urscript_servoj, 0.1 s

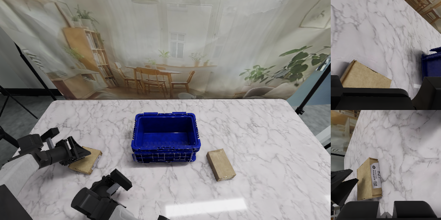R joints 66 128 83 6 34 92, 289 291 42, 77 38 -52, -27 -54 -80, 0. L joints 34 111 76 -26 43 2, 403 359 71, 68 -36 -64, 11 -81 58, 44. Camera 102 -10 715, 68 1 -74, 2 -100 0
servoj([1.1518, 2.2275, 1.4470, 0.1111, 0.5862, 1.6040]) # right
rq_move(255) # right
servoj([0.6020, 1.9406, 1.3336, -0.4529, 0.7544, 0.0333]) # left
rq_move(105) # left

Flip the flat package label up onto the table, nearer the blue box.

servoj([1.1542, 2.2309, 1.4462, 0.1275, 0.6014, 1.6183]) # right
servoj([0.6061, 1.9457, 1.3291, -0.4414, 0.7717, 0.0357]) # left
rq_move(106) # left
